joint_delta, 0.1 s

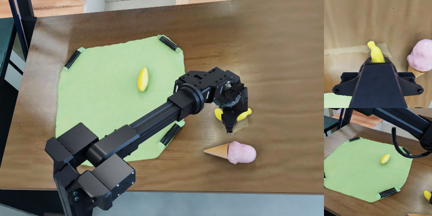R joints -36 22 8 -2 57 51, 295 -217 23, 2 0 -100, -100 -6 -2, 23. Camera -9 -261 730, 40 23 -89, 11 -97 -21

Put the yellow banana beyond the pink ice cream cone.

R497505504497493500495
